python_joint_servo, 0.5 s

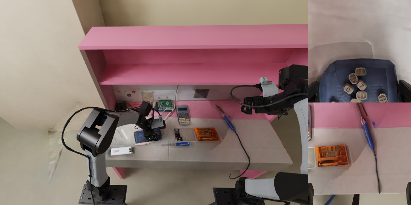R joints -13 78 97 -83 -7 -10, 279 -355 306, 46 1 -89, -2 -100 -2, 98. L joints -26 110 64 -26 24 50, 323 73 19, 7 -48 -87, -99 -17 1, 85. Camera -118 50 801, 66 4 -75, 3 -100 -2
right.servo_j([-0.229, 1.355, 1.699, -1.451, -0.114, -0.181])
right.gripper.move(0.098)
left.servo_j([-0.461, 1.928, 1.122, -0.455, 0.414, 0.871])
left.gripper.move(0.085)

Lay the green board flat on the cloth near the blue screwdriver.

left.gripper.move(0.077)
